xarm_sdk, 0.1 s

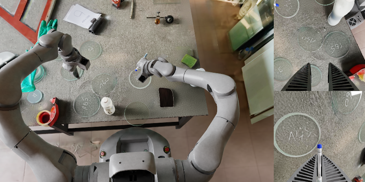R 627 -58 86, 45 26 -86, 45 77 46, 10. L 535 274 235, 0 0 -100, -89 45 0, 47. Camera 27 -13 1366, 32 -1 -95, -5 -100 0
right.set_servo_cartesian([627.1, -58.1, 85.8, 151.6, 13.2, 142.8])
right.set_gripper_position(69)
left.set_servo_cartesian([535.2, 273.9, 235.3, -179.7, -0.2, -116.6])
left.set_gripper_position(335)

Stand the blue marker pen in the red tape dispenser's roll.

right.set_servo_cartesian([606.6, -36.7, 99.0, 149.0, 20.9, 161.1])
right.set_gripper_position(51)
left.set_servo_cartesian([546.3, 211.9, 227.0, -180.2, -0.4, -124.6])
left.set_gripper_position(306)
